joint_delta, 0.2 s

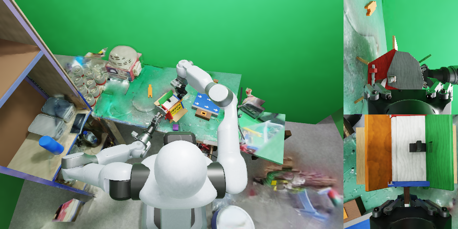R joints 35 87 -98 42 34 16 -74, 619 -51 96, -7 7 -100, 71 70 0, 12. L joints 32 -34 52 -106 -147 -26 32, 494 73 123, 86 -51 0, 0 0 100, 86. Camera -128 30 1247, 48 -2 -88, -2 -100 1

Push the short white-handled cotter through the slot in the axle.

R500500500500500500500488 L523532507477503496526501
